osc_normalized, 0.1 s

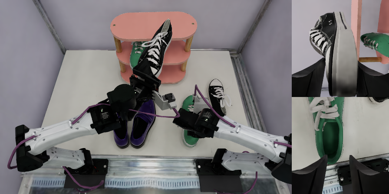R 138 -206 139, 51 -22 -83, -14 -98 17, 40. L 259 18 432, 86 -51 0, 1 2 -100, 47. Camera -165 7 947, 51 2 -86, 1 -100 -2

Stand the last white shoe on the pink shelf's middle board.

[0.027, -0.023, -0.067, 0.007, -0.008, 0.005, 0.09, 0.086, 0.007, 0.014, -0.007, 0.002, 0.034, 0.96]
